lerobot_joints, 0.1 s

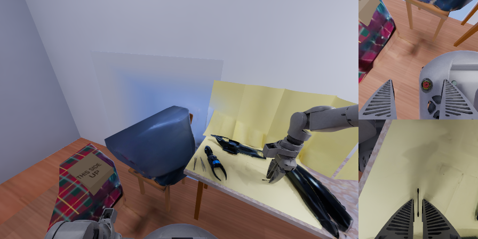R joints 34 -59 -142 -74 31 -6 53, 358 -443 15, 0 7 -100, 99 -10 -1, 20. L joints 98 6 -6 -124 -1 77 -7, 169 283 -166, 32 0 -95, 0 -100 0, 119. Base. Camera -118 24 627, 87 -1 -50, 0 -100 1
{"right_j1.pos": 33.7, "right_j2.pos": -59.2, "right_j3.pos": -142.3, "right_j4.pos": -74.4, "right_j5.pos": 30.8, "right_j6.pos": -6.1, "right_j7.pos": 53.4, "right_grip.pos": 17, "left_j1.pos": 97.8, "left_j2.pos": 5.6, "left_j3.pos": -5.8, "left_j4.pos": -123.7, "left_j5.pos": -1.2, "left_j6.pos": 77.4, "left_j7.pos": -7.1, "left_grip.pos": 99, "forward.pos": 0.0, "left.pos": 0.0, "turn_left.pos": 0.0}

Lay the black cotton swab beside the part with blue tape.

{"right_j1.pos": 34.0, "right_j2.pos": -59.5, "right_j3.pos": -142.4, "right_j4.pos": -74.9, "right_j5.pos": 30.8, "right_j6.pos": -6.1, "right_j7.pos": 53.4, "right_grip.pos": 18, "left_j1.pos": 97.8, "left_j2.pos": 5.6, "left_j3.pos": -5.8, "left_j4.pos": -123.7, "left_j5.pos": -1.2, "left_j6.pos": 77.4, "left_j7.pos": -7.1, "left_grip.pos": 99, "forward.pos": -0.2, "left.pos": -0.1, "turn_left.pos": 0.0}
